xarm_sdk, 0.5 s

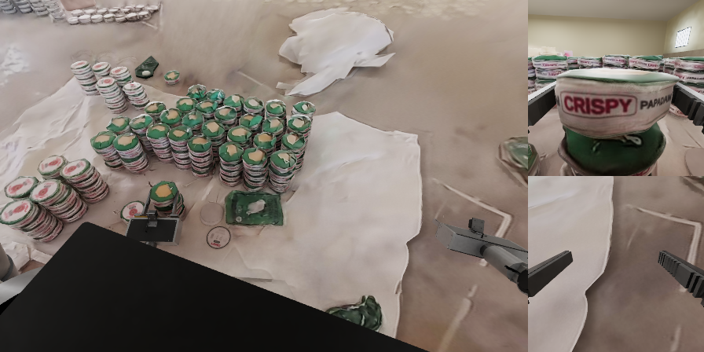R 657 -386 162, 75 1 -67, 2 -100 1, 92. L 485 523 127, 94 31 13, 31 -95 1, 86. Base. Head 20 52. Camera 142 23 848, 58 22 -79, 34 -94 -1
right.set_servo_cartesian([657.2, -385.9, 162.4, 179.0, -48.3, 2.1])
right.set_gripper_position(850)
left.set_servo_cartesian([485.3, 523.0, 126.5, 4.4, -82.4, -166.3])
left.set_gripper_position(796)
base.move(0.0, 0.0, 0.0)
head.move(20.0, 52.0)

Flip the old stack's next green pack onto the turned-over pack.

right.set_servo_cartesian([657.1, -386.1, 162.3, 179.0, -48.2, 2.0])
left.set_servo_cartesian([472.5, 555.1, 157.8, 82.4, -53.4, -240.8])
left.set_gripper_position(426)
base.move(-0.1, 0.0, 0.0)
head.move(19.8, 51.9)
